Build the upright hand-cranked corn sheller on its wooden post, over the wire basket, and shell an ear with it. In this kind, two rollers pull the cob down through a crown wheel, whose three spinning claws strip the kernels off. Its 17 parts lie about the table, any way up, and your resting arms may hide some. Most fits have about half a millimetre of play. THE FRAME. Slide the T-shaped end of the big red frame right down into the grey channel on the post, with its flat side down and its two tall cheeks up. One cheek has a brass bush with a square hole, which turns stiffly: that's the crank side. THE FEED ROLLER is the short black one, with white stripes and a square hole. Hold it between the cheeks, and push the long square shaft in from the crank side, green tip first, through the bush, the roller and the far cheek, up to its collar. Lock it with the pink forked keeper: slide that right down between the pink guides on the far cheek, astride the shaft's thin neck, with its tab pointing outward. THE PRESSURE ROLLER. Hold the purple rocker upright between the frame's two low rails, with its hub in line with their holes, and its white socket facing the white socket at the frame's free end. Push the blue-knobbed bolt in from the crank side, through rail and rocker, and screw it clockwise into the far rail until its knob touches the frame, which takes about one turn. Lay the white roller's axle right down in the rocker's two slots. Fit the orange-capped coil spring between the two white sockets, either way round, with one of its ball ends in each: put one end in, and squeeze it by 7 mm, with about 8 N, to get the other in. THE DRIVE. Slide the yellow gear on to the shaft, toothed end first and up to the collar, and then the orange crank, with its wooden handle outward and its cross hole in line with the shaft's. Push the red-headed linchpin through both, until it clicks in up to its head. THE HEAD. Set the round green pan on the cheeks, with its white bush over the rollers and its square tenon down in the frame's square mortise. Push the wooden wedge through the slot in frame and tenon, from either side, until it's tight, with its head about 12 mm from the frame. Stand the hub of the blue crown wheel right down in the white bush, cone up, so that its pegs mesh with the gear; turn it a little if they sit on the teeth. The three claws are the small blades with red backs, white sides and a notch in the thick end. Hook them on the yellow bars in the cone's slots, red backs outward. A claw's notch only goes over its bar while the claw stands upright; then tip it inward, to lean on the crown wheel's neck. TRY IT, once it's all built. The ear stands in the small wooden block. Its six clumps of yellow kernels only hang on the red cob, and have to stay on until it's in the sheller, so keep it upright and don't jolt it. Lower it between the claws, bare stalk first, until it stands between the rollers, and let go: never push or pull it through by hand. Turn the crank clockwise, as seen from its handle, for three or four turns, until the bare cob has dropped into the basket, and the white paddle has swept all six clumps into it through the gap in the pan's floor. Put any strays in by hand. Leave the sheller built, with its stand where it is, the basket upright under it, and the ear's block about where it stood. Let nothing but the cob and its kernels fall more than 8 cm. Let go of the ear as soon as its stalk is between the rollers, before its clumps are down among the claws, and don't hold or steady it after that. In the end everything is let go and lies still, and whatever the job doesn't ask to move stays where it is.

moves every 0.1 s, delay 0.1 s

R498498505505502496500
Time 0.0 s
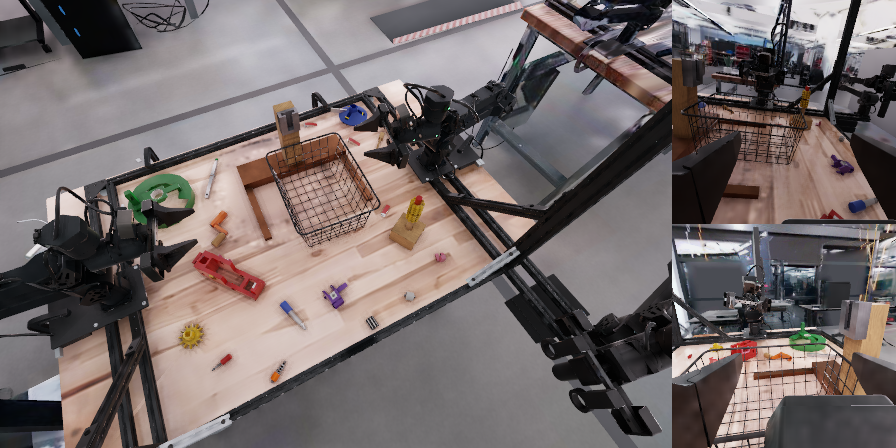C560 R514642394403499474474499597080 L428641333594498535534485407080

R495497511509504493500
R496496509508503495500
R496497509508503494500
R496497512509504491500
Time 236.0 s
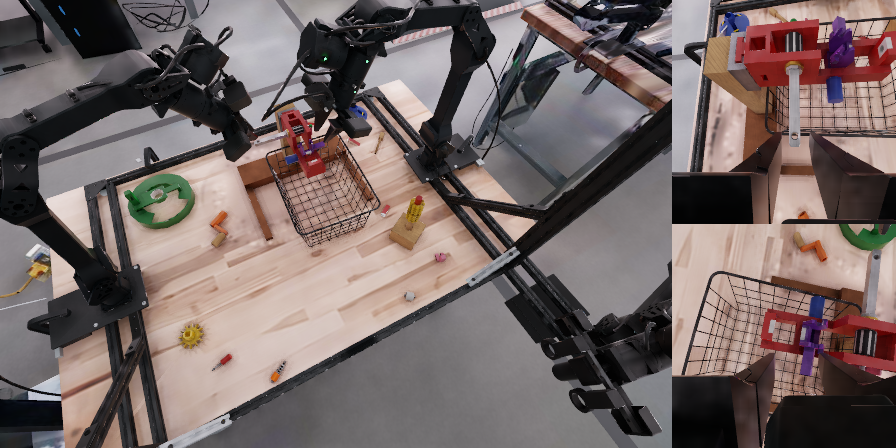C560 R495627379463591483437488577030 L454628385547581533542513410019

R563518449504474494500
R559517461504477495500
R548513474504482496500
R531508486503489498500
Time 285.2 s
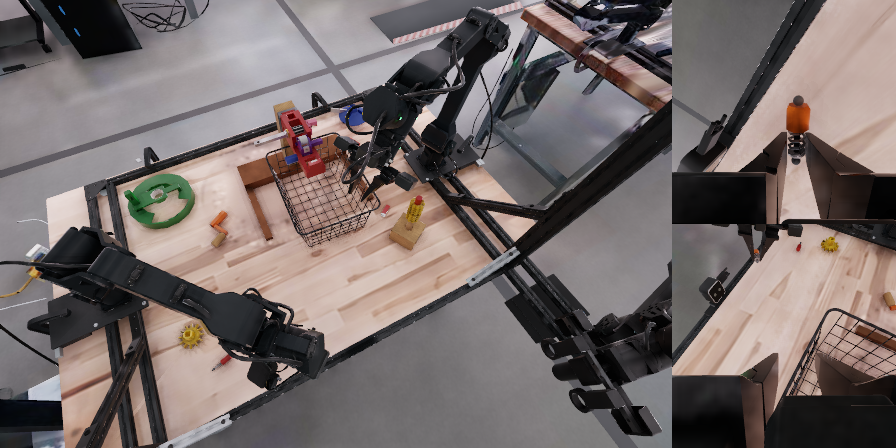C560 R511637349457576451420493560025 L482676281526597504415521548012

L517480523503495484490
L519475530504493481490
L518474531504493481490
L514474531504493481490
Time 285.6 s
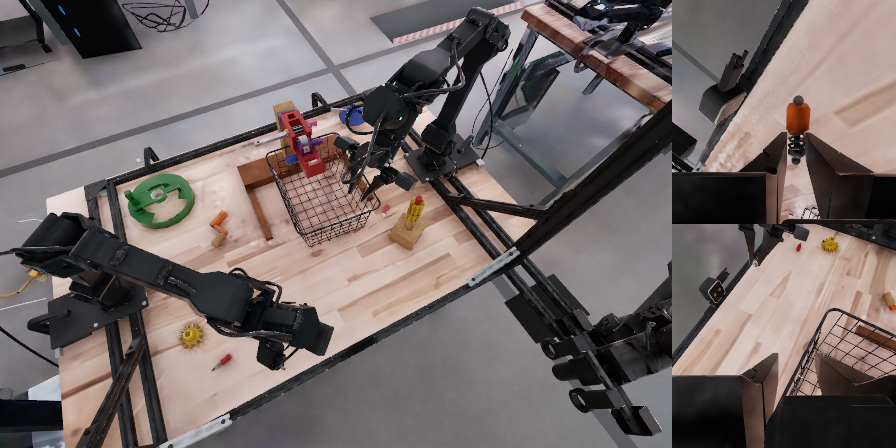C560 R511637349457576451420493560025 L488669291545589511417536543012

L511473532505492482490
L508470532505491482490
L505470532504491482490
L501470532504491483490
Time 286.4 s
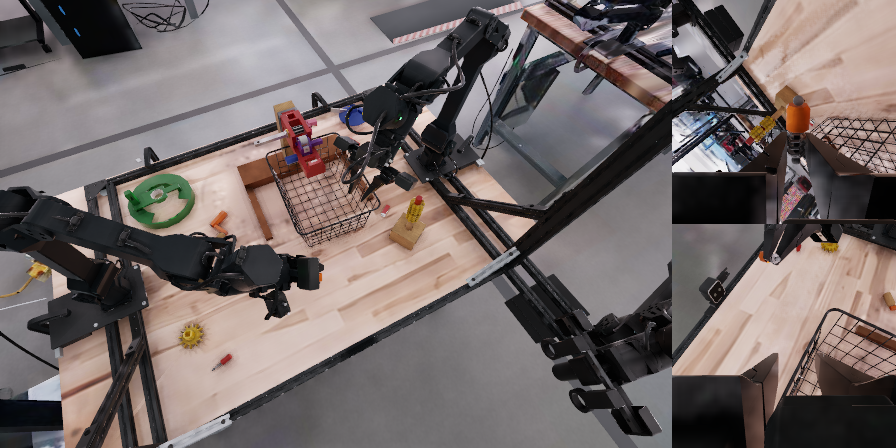C560 R511637349457576451420493560025 L493646316575555536435569532012

L499470533503489483490
L499470533504488484490
L498471534504488484490
L497472533504488485490
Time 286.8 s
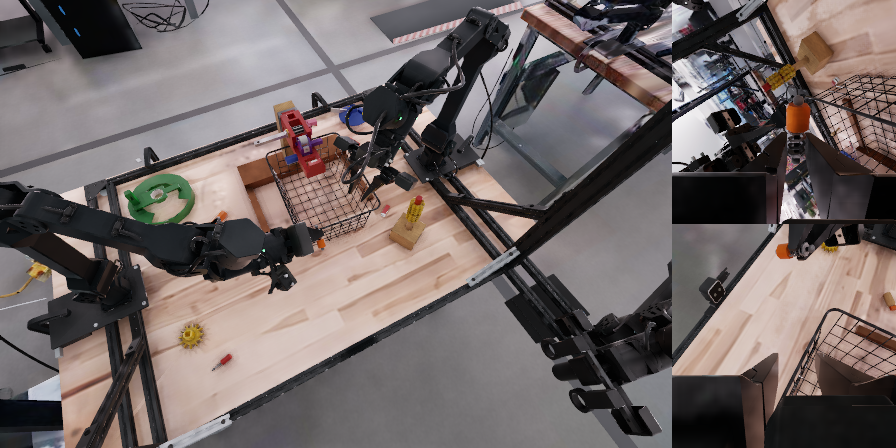C560 R511637349457576451420493560025 L493634329579535550447581526012

L496471535504488484490
L493472533503487484490
L491473533503487485490
L487474533503487485490
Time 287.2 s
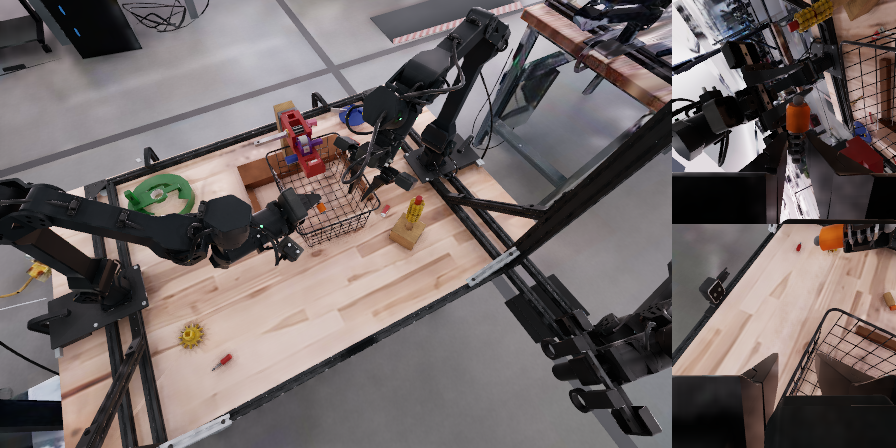C560 R511637349457576451420493560025 L491623343575515565462590523012

L485475533503487485490
L481476531503487485490
L480475530503487485490
L478478528502487486490
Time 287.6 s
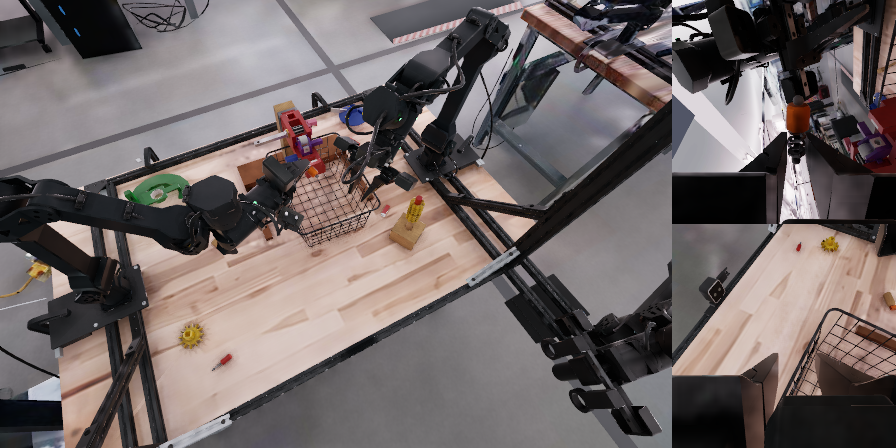C560 R511637349457576451420493560025 L485613355563497577478595522012

L477480525502487486490
L483487517501491490490
L483489515501492491490
L482489515501492491490
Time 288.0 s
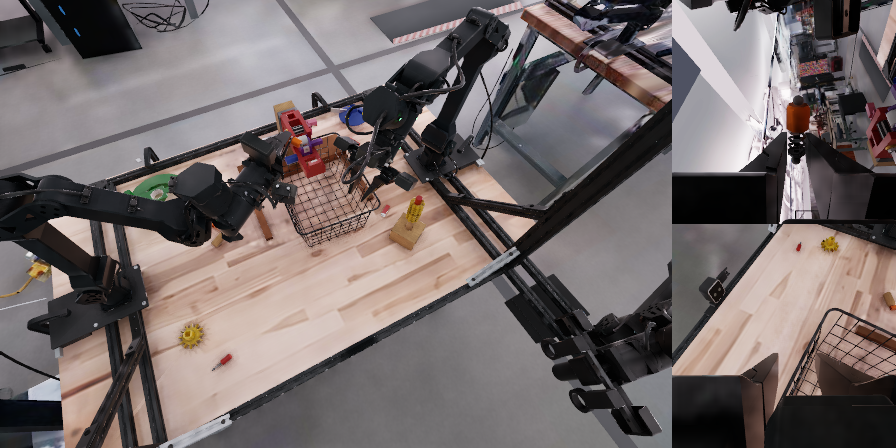C560 R511637349457576451420493560025 L477606364550486586490597522012

L481488516501492491490
L488494509501495495490
L491496507501496496490
L490495506501496495490
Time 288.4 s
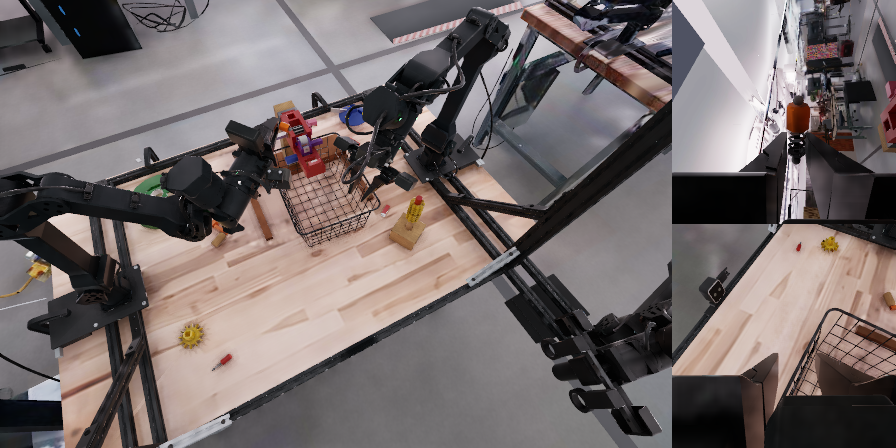C560 R511637349457576451420493560025 L471602369540480590498597523012

L489496507500496495490
L491497505500497496490
L493497504500498497490
L494498504500498497490
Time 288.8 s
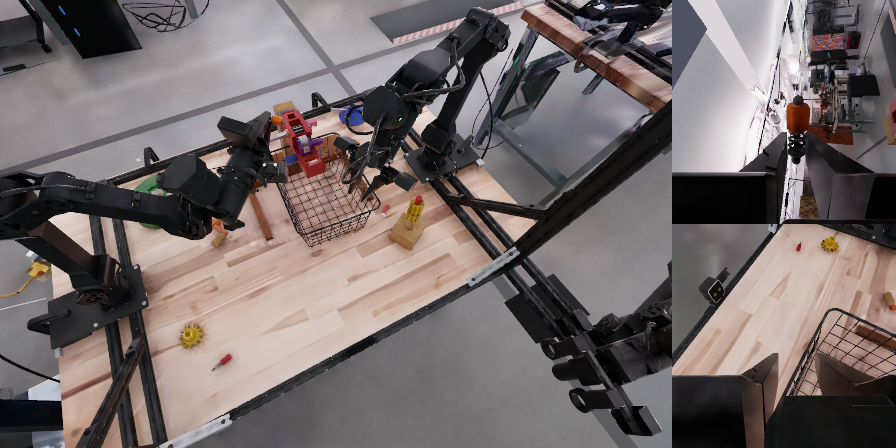C560 R511637349457576451420493560025 L467601371534477591503597523012

L495498503500498498490
L496498502500498498490
L495499503
L495498503500498498490
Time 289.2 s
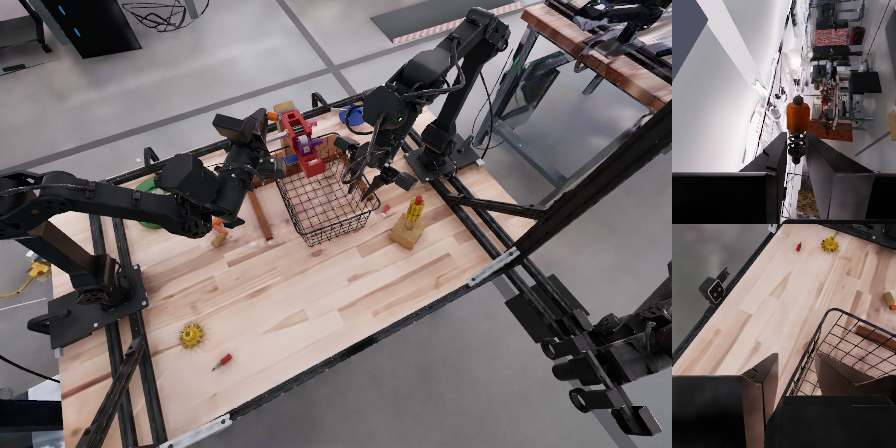C560 R511637349457576451420493560025 L466600372531476592505597523012

L496499503
L498499501
hold
hold
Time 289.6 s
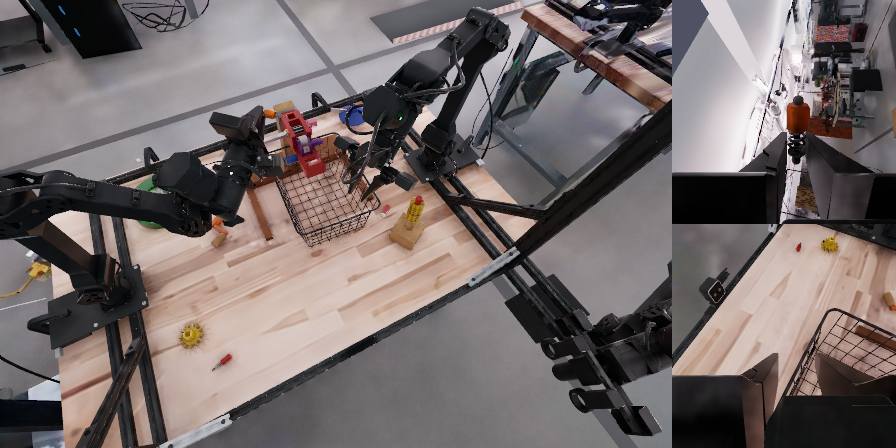C560 R511637349457576451420493560025 L464600373529476593506597523012

hold
hold
hold
hold
R500500500500500500504
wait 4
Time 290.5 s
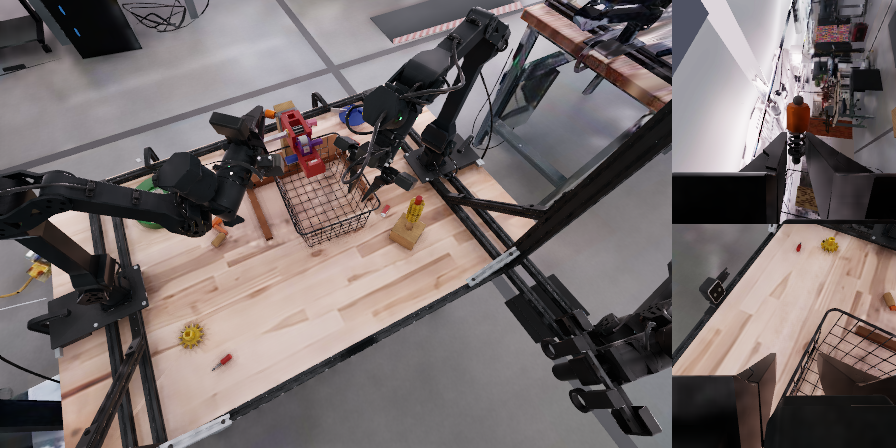C560 R511637349457576451420493560028 L464600373529476593506597523012

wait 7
R499498501499501498500
R495492506495504493500
R491482514490507487500
R490474520486510482500
R491467524483512479500
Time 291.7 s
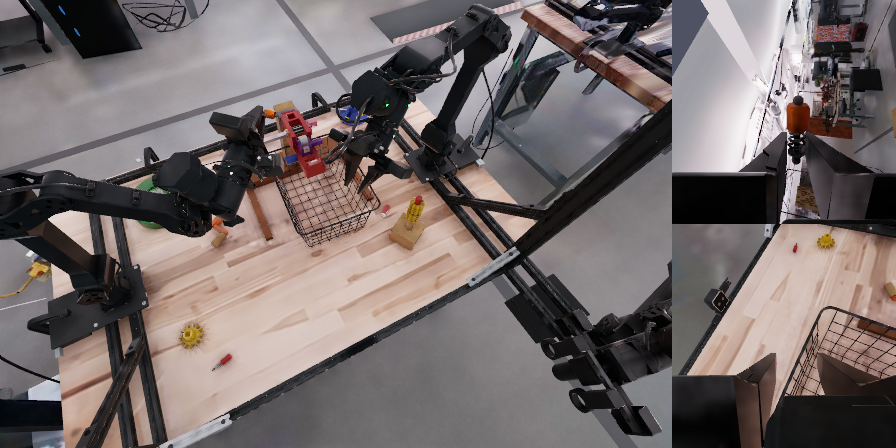C560 R509632352462576447425508566028 L464600373529476593506597523012

R493463528480513478500
R496461527479513478500
R498461525480512481500
R500468519484509486500
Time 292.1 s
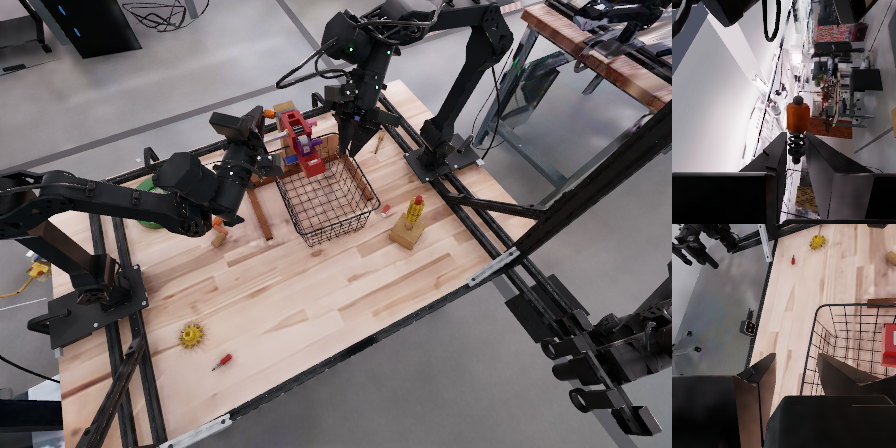C560 R506617363473570434447547571028 L464600373529476593506597523012

R500479512490506492500
R500492504496503496500
hold
hold
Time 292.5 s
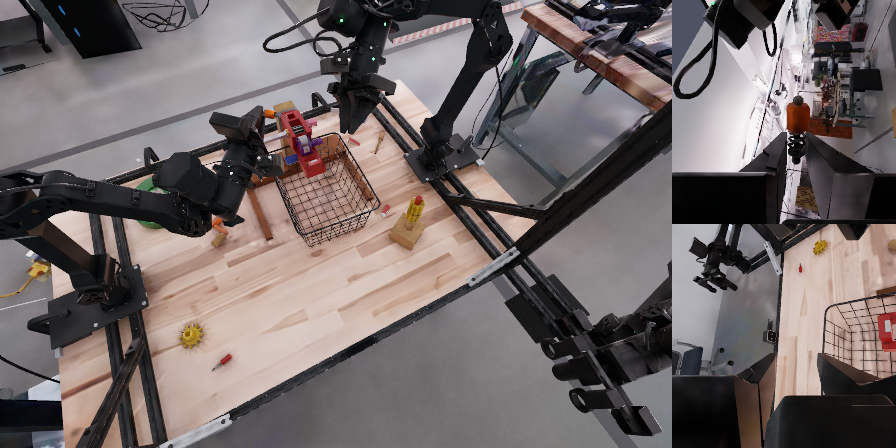C560 R506610367475564428458560568028 L464600373529476593506597523012

hold
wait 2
R497498501499500499500
R489494504494502494500
R478487510488505489500
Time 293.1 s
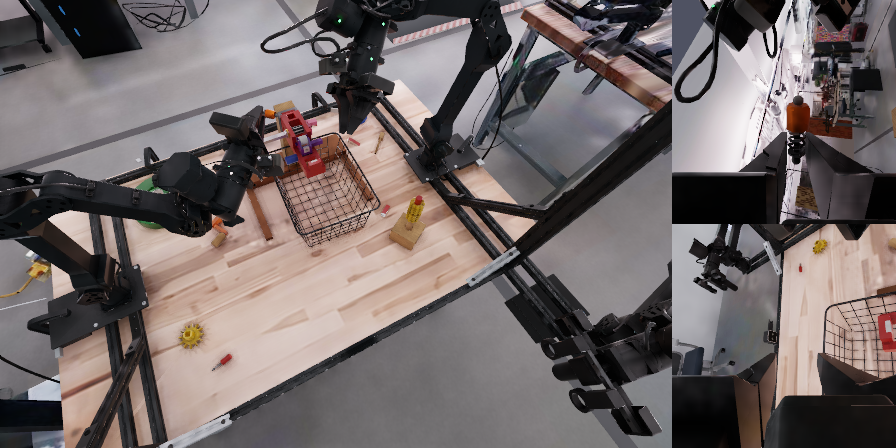C560 R505610367475564427459561568028 L464600373529476593506597523012

R468482517483508484500
R462478524479510482500
R459477532476511482500
R459476538475511484500
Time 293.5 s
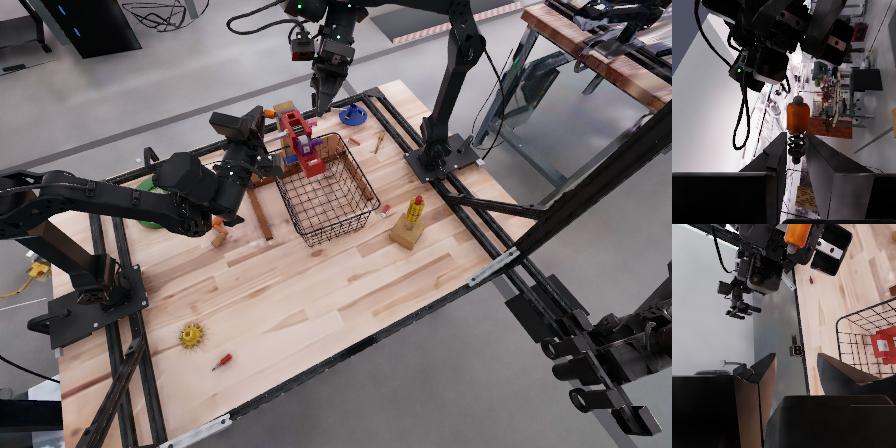C560 R491602375478549416484583553028 L464600373529476593506597523012

R463479541477510487500
R472483536481508490500
R483489524488505494500
R493496510495502498500
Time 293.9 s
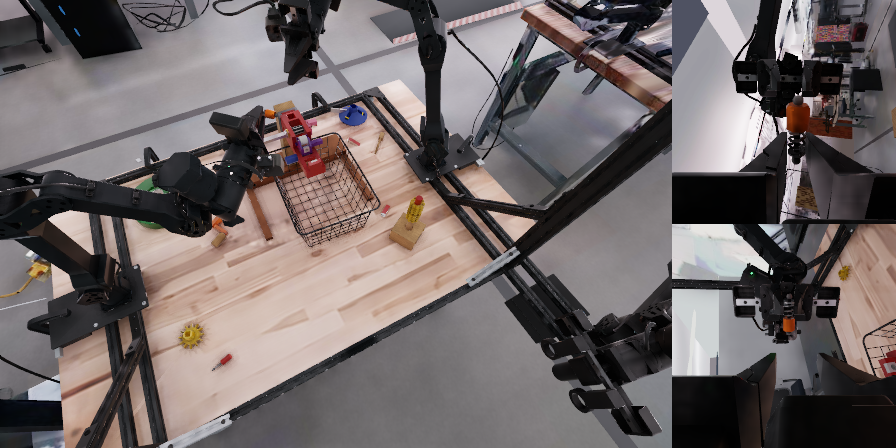C560 R477595390472527408505596527028 L464600373529476593506597523012

R499499502
hold
hold
hold
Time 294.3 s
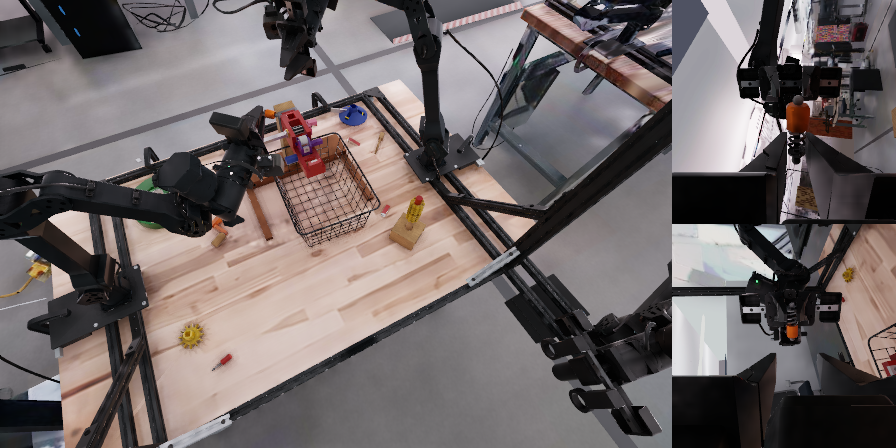C560 R476595391472525407507597524028 L464600373529476593506597523012

hold
R499500498
R497503494
R495505489
R493506484501500499500
R493506481
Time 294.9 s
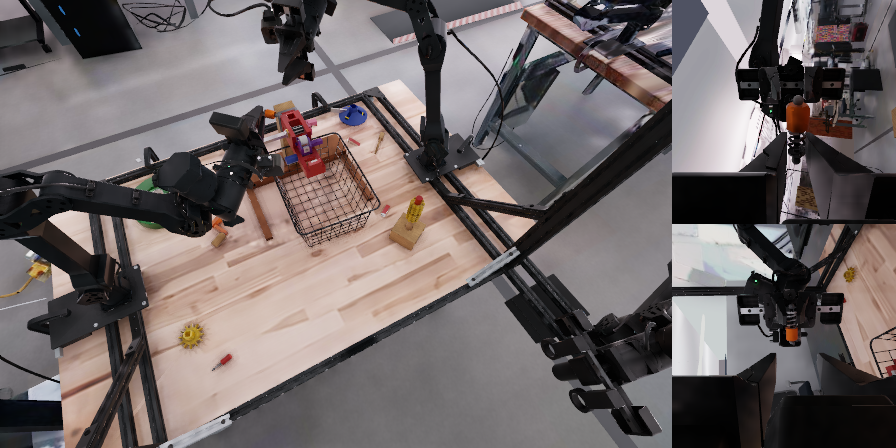C560 R475596389472525407506597524028 L464600373529476593506597523012

R493505480
R494504481499500500500
R496503485
R499500490
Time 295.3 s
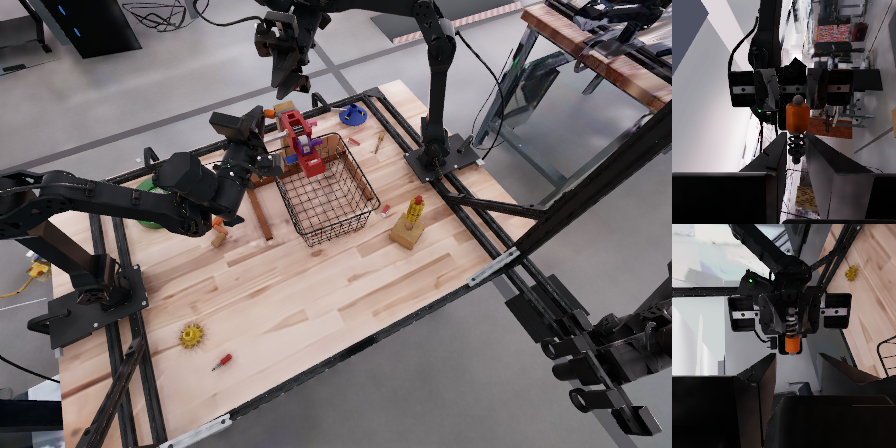C560 R472598380472526407507597525028 L464600373529476593506597523012

R499500496
hold
hold
hold
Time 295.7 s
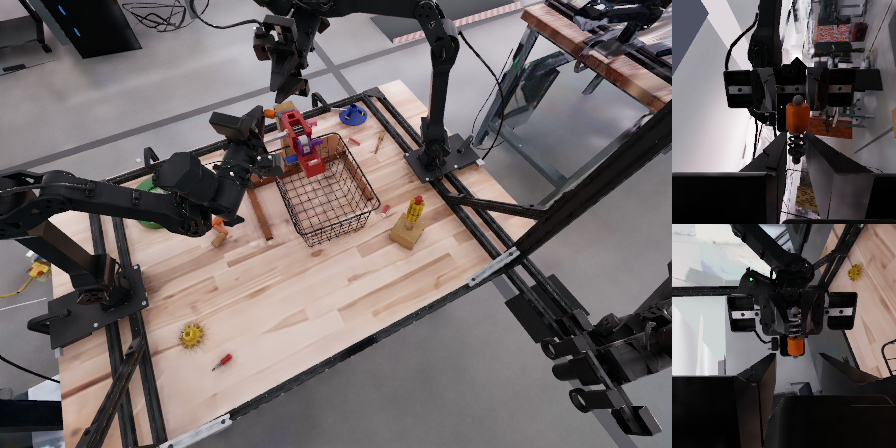C560 R472598378472526407507597525028 L464600373529476593506597523012

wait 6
R498502495
R494506483500501501500
R492507473
R494504476499501501500
R497502489
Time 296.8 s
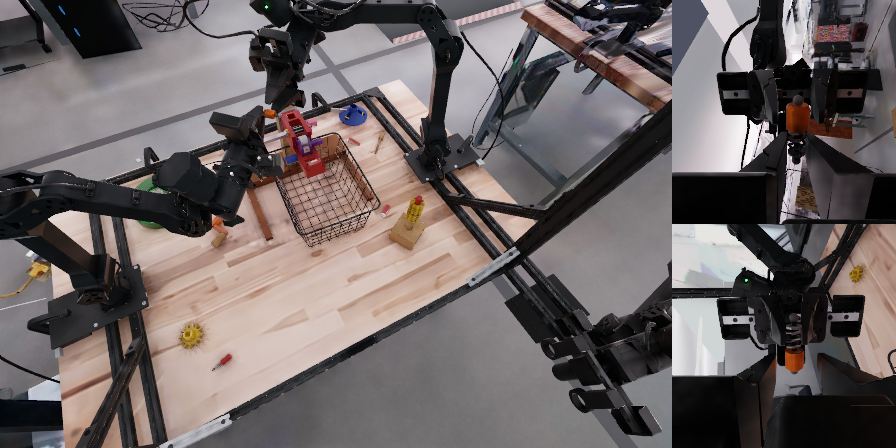C560 R470601371471526408507597525028 L464600373529476593506597523012

R499500498
hold
hold
hold
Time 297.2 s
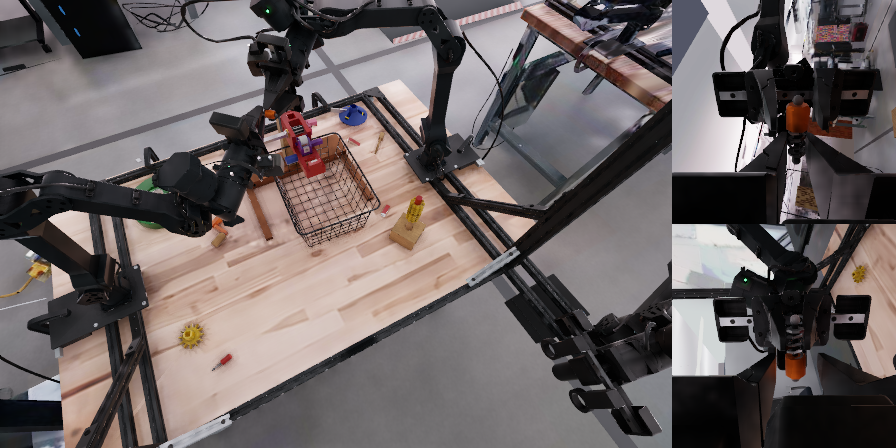C560 R469601370470525408507597524028 L464600373529476593506597523012

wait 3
R501500499500500500472
R500500500500500500472
R500500501500500500483
R500500501500500500487
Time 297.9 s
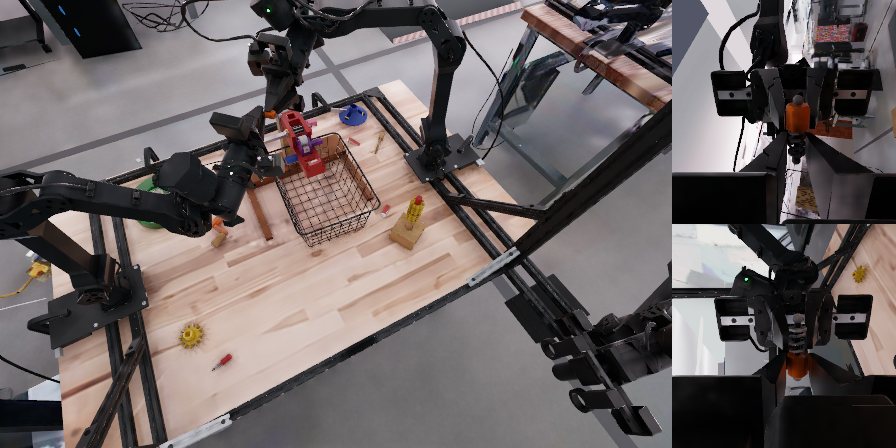C560 R470601370470525408506597524014 L464600373529476593506597523012

R499500500500500500487
R500500499500500500487
hold
hold
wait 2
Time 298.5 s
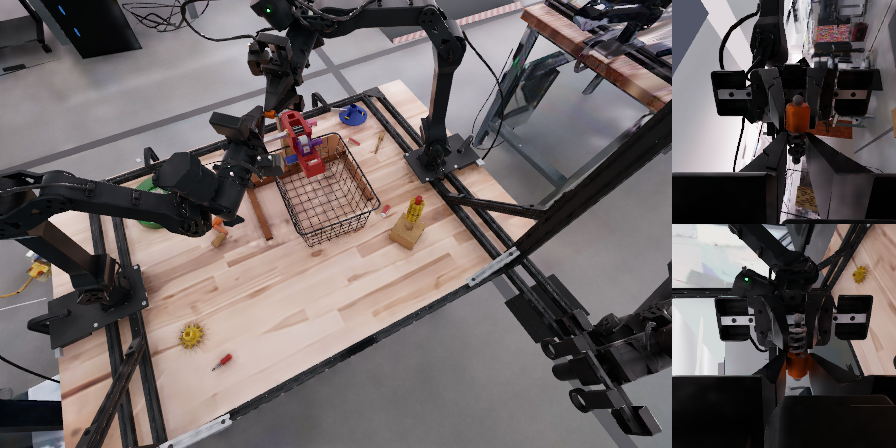C560 R470601370470525408506597524014 L464600373529476593506597523012

hold
L500500500500500500515
L500500501501500500515
L500500500501500500512
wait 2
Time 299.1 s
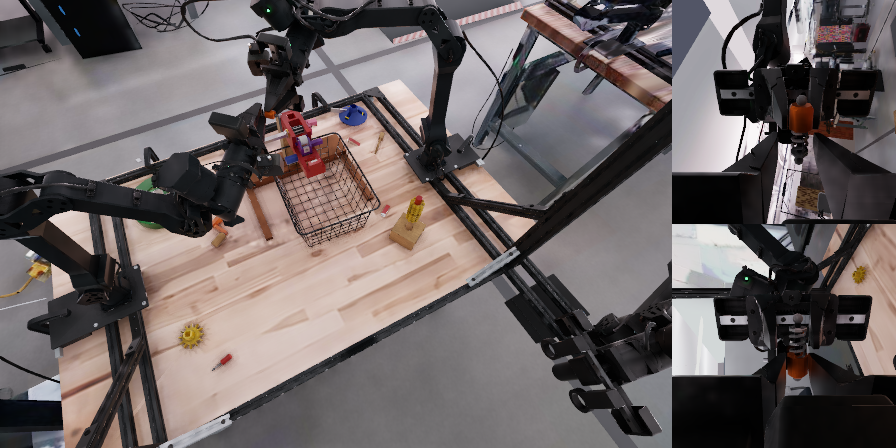C560 R470601370470525408506597524014 L464599373529475592507597524025

hold
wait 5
L499501494
L497502489
L496504486
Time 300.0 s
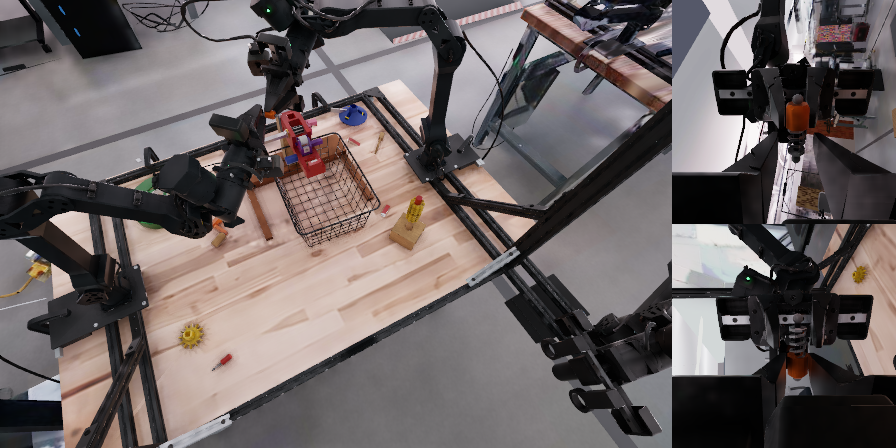C560 R470601370470525408506597524014 L464600372529475592506597524025

L495504486
L496505479500501502500
L495505472500503504500
L502499474501507509500
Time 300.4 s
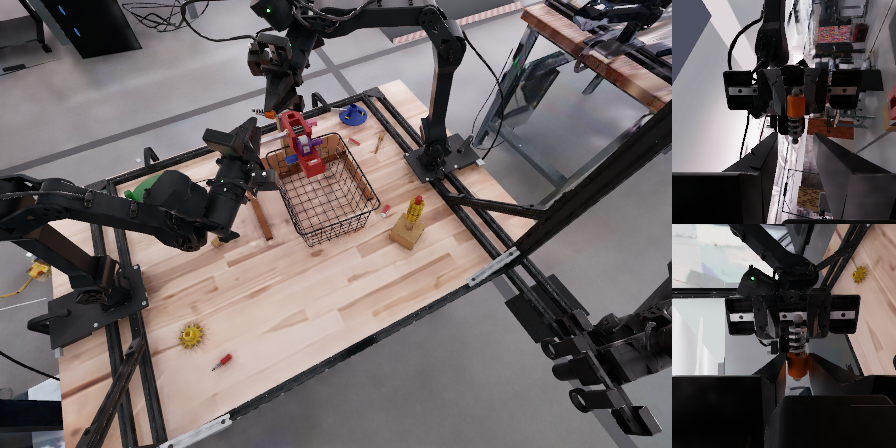C560 R470601370470525408506597524014 L462602365530475592505597524025

L508493480503510514500
L510492485503511516500
L509495485502512516500
L507499484501513516500
